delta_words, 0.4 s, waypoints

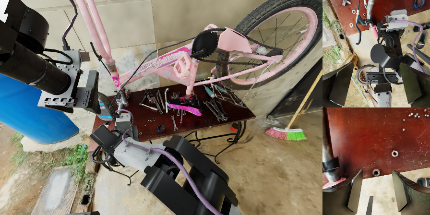R -185 527 311, -1 57 82, 100 0 1, 55. L -247 244 248, 5 89 46, 99 0 -11, 87. Camera 558, -5 72 70, 100 7 0

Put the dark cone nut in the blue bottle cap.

R left 2 down 20 near 1 tipnear 1 close 23 L right 0
